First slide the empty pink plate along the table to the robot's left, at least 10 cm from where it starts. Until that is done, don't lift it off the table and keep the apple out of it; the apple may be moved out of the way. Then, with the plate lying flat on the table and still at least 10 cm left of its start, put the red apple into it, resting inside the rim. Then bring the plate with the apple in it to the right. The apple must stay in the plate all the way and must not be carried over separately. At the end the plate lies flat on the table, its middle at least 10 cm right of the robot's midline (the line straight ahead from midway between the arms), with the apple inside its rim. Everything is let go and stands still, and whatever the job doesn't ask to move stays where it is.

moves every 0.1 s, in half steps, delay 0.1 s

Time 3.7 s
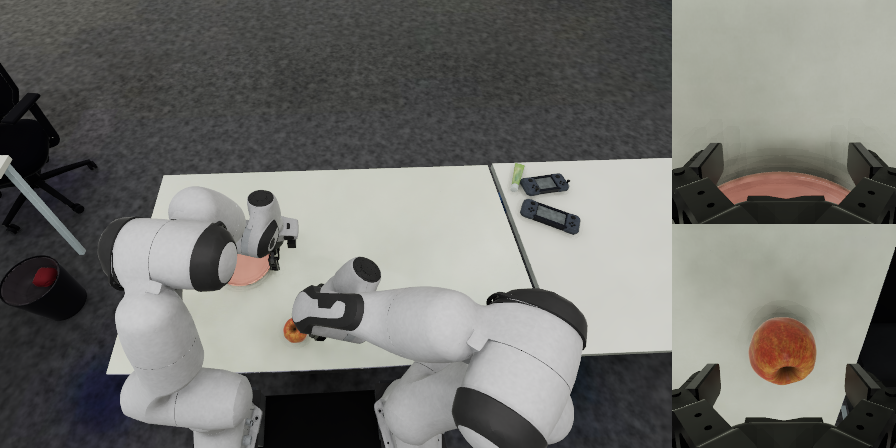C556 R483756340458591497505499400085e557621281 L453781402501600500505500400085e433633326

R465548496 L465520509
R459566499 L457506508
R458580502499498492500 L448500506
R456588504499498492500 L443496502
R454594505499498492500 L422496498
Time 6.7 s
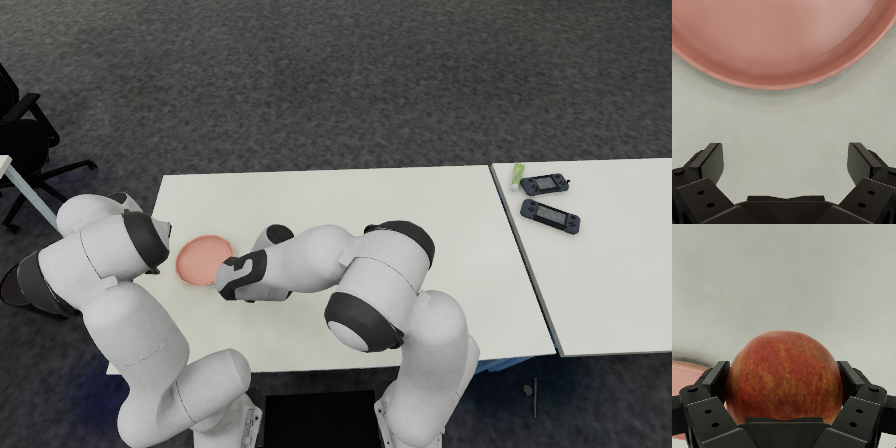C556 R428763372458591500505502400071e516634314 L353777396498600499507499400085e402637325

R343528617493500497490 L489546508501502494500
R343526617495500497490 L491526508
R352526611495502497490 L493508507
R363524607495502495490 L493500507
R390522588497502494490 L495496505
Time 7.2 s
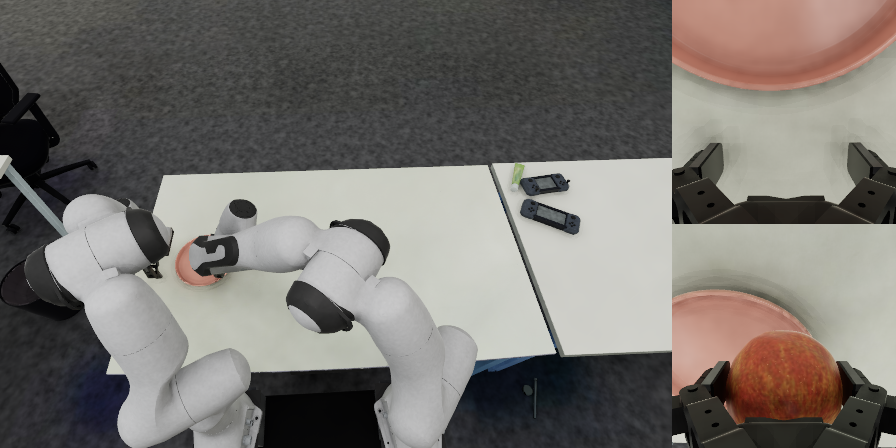C556 R399765393457590498506501400071e501650325 L352783397499600499507499400085e400641329

R412520573497500494490 L496498503
R444516549e470568534
R469512530497500494490
R487508519497502494490 L504502499
R498502511495502495490 L504502499
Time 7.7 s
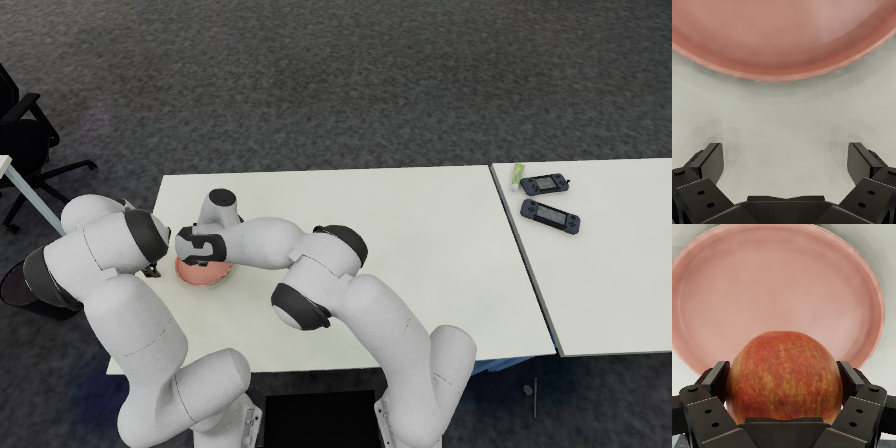C556 R390768399458591499506502400071e495661329 L351783397500600500506500400085e399641329

R501500508495502495490 L504502499
R503498506495502495490
R503498506
R503500504
hold
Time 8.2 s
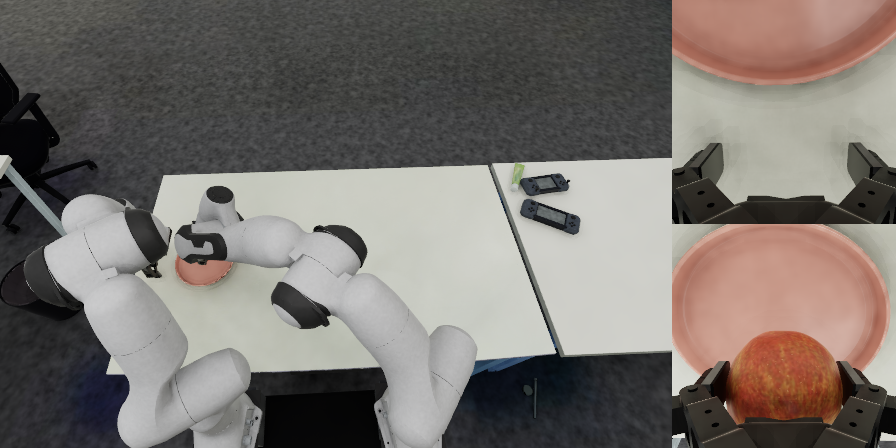C556 R390767401460591498505500400071e494662330 L352783397500600500506500400085e399642329

hold
R499502496
hold
hold
hold
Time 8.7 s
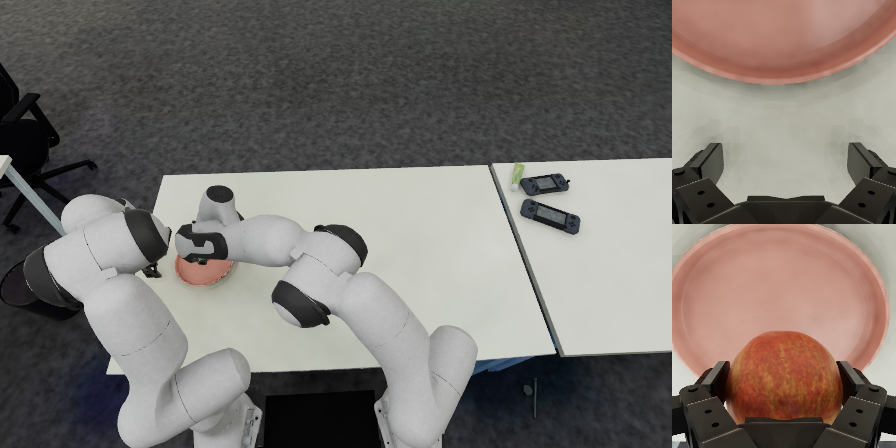C556 R390768400460592497505499400071e494663331 L352783397501600500506499400085e399642329

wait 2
R495514505
R492530510
R490542512
R490552512
R490552512
R490548510
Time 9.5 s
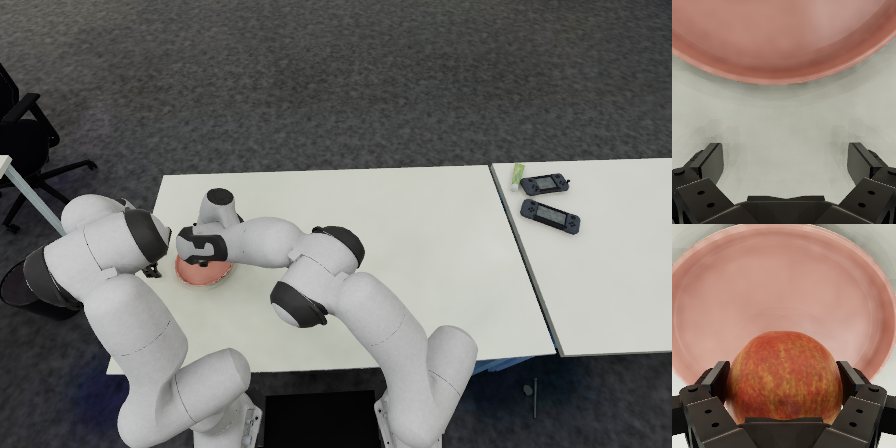C556 R390774401461592496505498400071e493666332 L352783397501600500506499400085e399642329

R490532510
R490516510
R490504510503500506514 L508498500
R493504507503500506514 L517498503
R495504505503500504514 L523496504
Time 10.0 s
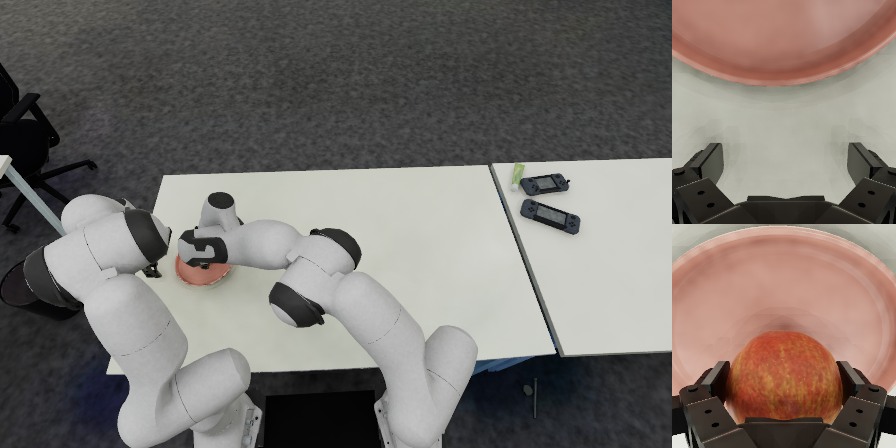C556 R389777401461592497505498400076e492669333 L352783398501600500506500400085e399642329

R496504503503498504509 L529496505
R504486501 L531496502
R510470500 L533494502
R522444498 L535494500
R532420496 L536494497
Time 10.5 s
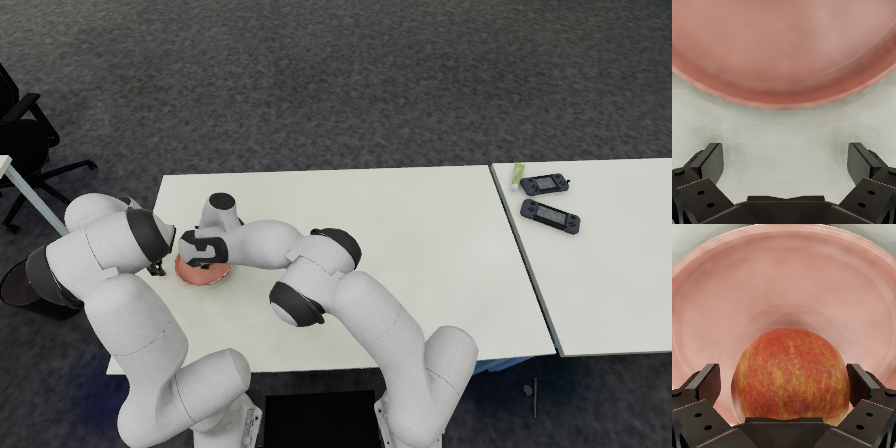C556 R389776403459591498505501400085e493668333 L356784400502600500505500400085e400641330

R549406491 L536492497
R568402483 L536492495
R603416473493500495500 L536490495
R630430466493498493500 L535490493
R667450459493498493500 L537490493
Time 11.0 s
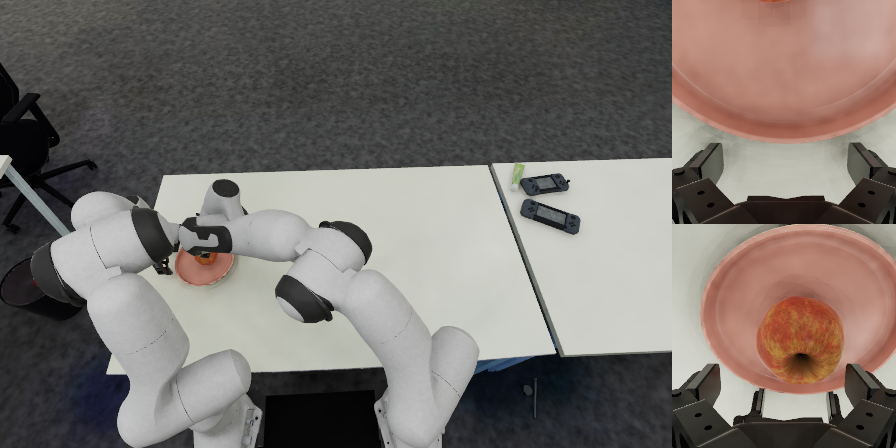C556 R395762406457590501505503400085e499658332 L361784401502600499505499400085e402641330

R693462454493498493500 L537490493
R709470451493500495500 L556490494
R714470450495500497500 L573490497503498506500
R714470446 L604490499503498506500
R711468442 L626490501503500506500
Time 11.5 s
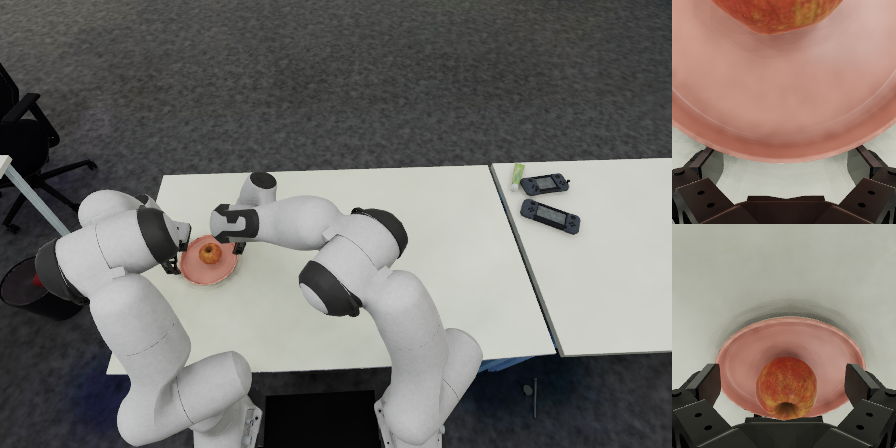C556 R426758406459591499506501400085e513642328 L371784401503600498506498400085e406640330

R709468441 L642488500505500505500
R705468441 L646488497505500505500
R703468442 L646488495505498507500
R703470444 L643488494505498507500
R701470442 L642488496505500507500
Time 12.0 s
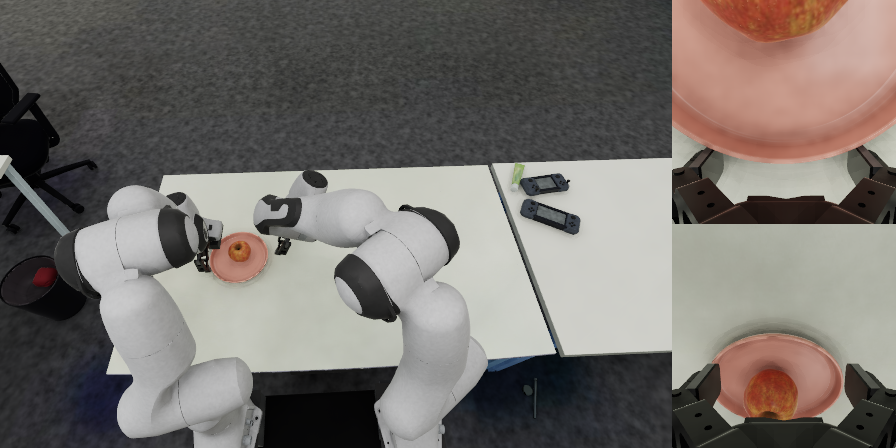C556 R464754404460592500506503400085e531630320 L401784403503600498506498400085e417637330

R696470441494502501500 L640488496505500507500
R692470438493502503500 L638490497505500507500
R689470436493500503500 L636490497505500505500
R687472435493498503500 L636492499505500505500
R685474435493498503500 L635494501505500505500
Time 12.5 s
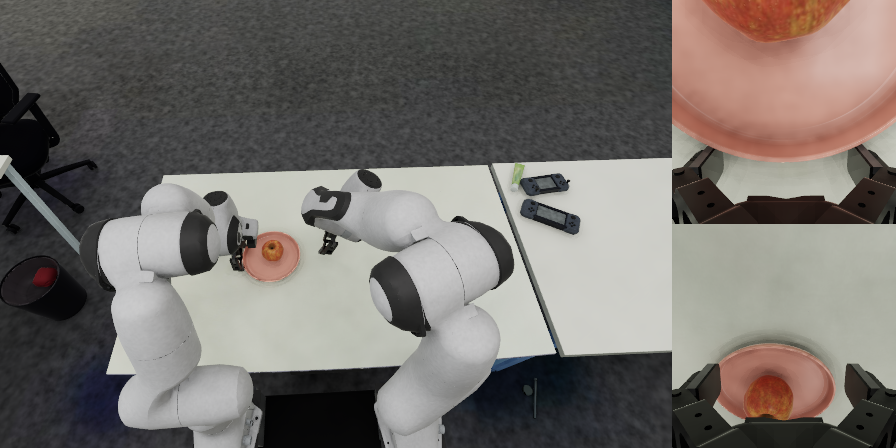C556 R495750403461592501504503400085e543624311 L426784404503600497505497400085e426636330

R681474434493498503500 L635498501505500505500
R677474434493498503500 L635500505505500505500
R673476435493498503500 L636502509505498505500
R669476436493498503500 L637508513505498505500
R655480436493498505500 L637510515505500505500
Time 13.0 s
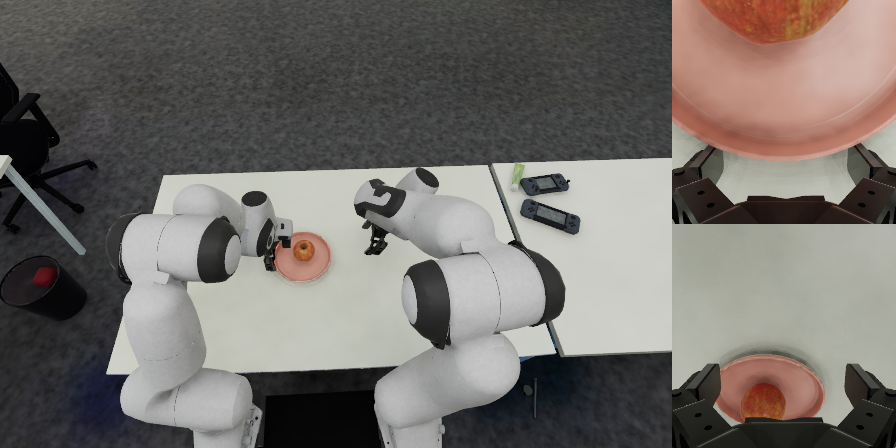C556 R531746400462592501504503400085e554621303 L453783404502600498506498400085e436636330

R641482439493498505500 L639512515503500506500
R607486443491498506500e521496461 L639512515
R578490447491496506500e515498471 L639510517
R536494455493496505500 L629510517
R507496462493496505500 L619510518
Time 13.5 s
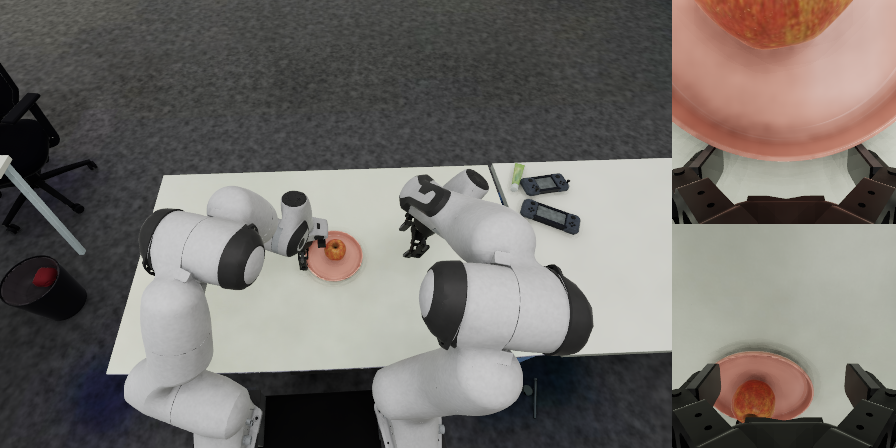C556 R555744396461592501504503400085e558621299 L483783405502600499506499400085e446640332

R489496465493496505500 L591510518
R484496466493496505500 L568510516
R486496466493496505500 L523500514
R488496468493498505500 L488490510503500506500
R493498471494498503500 L460468505503500506500
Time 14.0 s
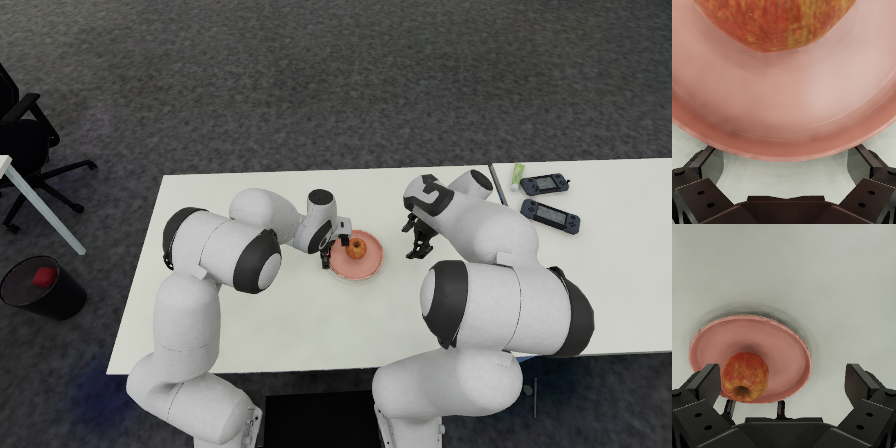C556 R554744395460592499505501400085e559621298 L494783406502600499506498400085e451641332

R496498478 L447448500503500506500
R499500482 L436416494503502506500
R500500488 L428392483503504506500
R501502494 L426380475503504506500
L427378469503504504500
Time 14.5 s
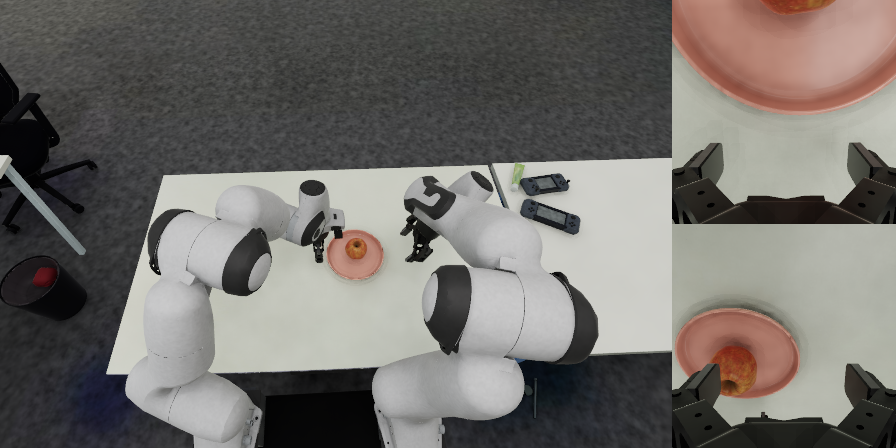C556 R553744392459591498506500400085e559620296 L486772408501600499508498400085e446636327

L437398467
L445418468
L462452470
L475476476
L486494480
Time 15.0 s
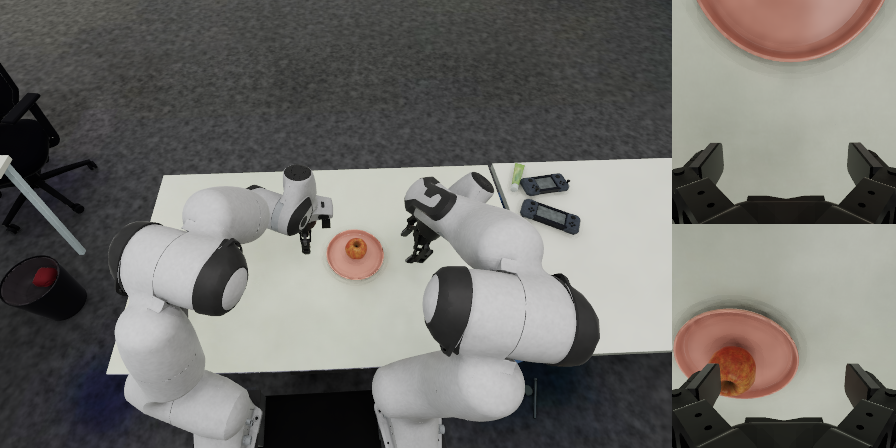C556 R553744392459591498505500400085e559620296 L478757405501600500507500400085e440629317

L489500484
L491500485
L492498489
L492496491
L495496495
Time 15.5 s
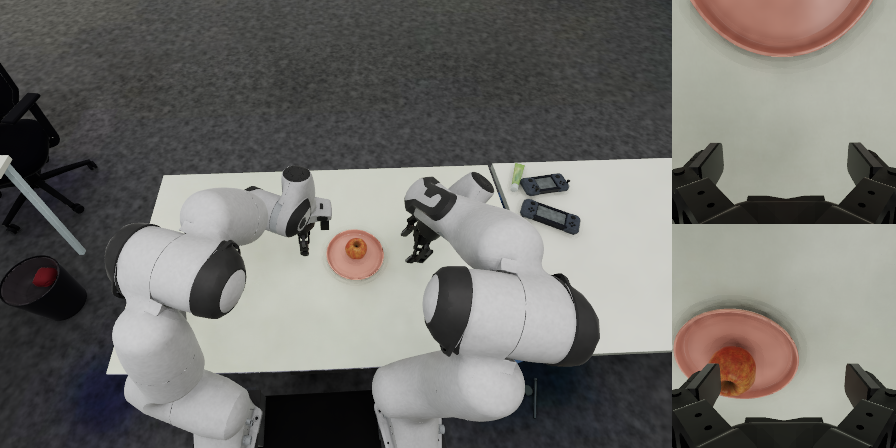C556 R553744392459591498505500400085e559620296 L477757404500600499506499400085e440628315

L495496497
hold
hold
L505502503
L505502503
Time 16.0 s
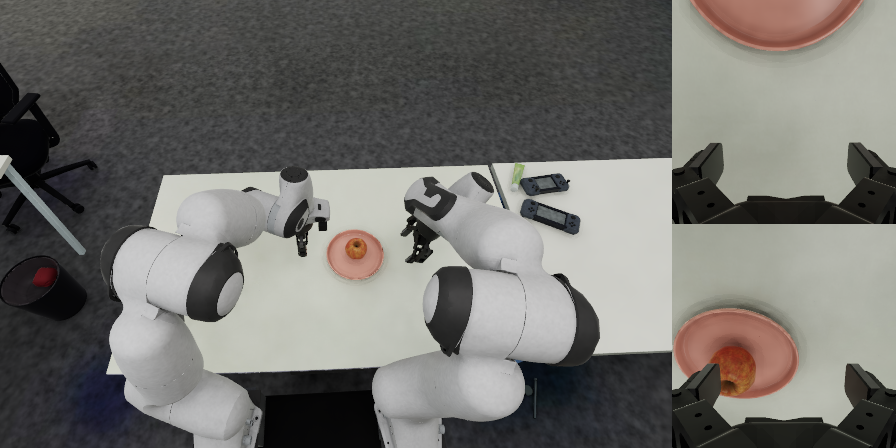C556 R553744392459591498505500400085e559620296 L476756403500600499506499400085e440627314

L505502503
L503502504
L501502504
L501504504
L500504502
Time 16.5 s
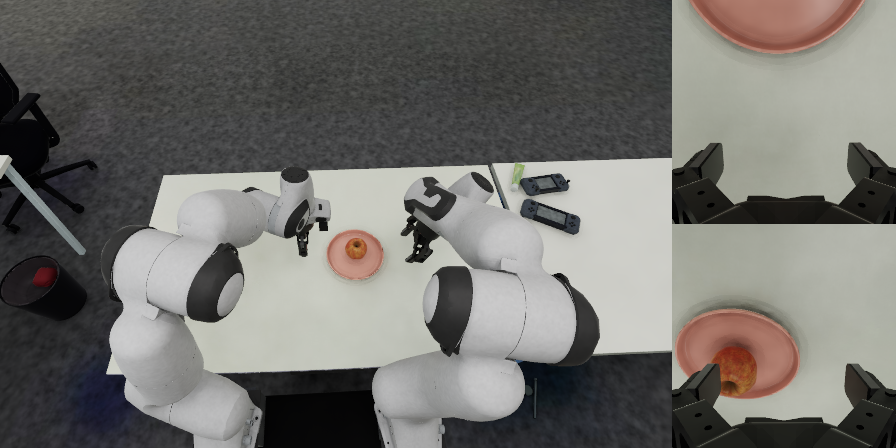C556 R553744392459591498505500400085e559620296 L477756403500600500506500400085e440627314

hold
hold
hold
hold
hold
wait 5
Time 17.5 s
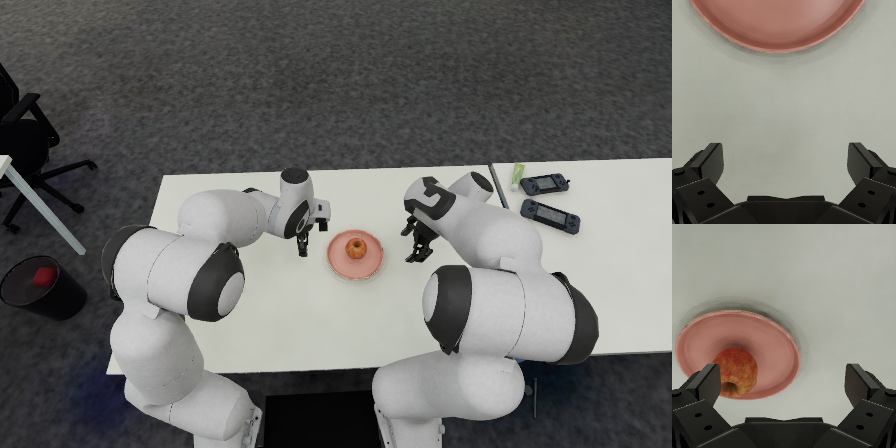C556 R553744392460591498505500400085e559620296 L477757403500600500506500400085e440628314

hold
hold
hold
hold
hold
